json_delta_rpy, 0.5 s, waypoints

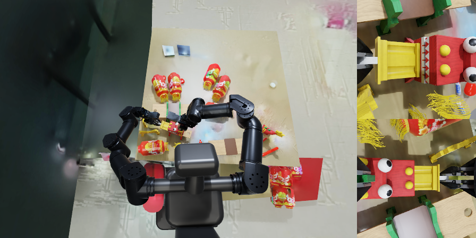R 366 37 173, 9 25 -97, 93 -36 0, 10. L 430 204 68, -20 -54 -82, -93 36 0, 10. Camera 32 51 1326, 32 0 -95, -3 -100 -1

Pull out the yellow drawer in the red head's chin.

{"right": {"position": {"x": 0.1, "y": -0.4, "z": -0.4}, "rotation": {"roll": -0.1, "pitch": 0.0, "yaw": 0.0}, "grip": 0.00}, "left": {"position": {"x": 2.5, "y": 4.3, "z": 0.4}, "rotation": {"roll": 0.3, "pitch": 0.0, "yaw": 0.3}, "grip": 0.28}}
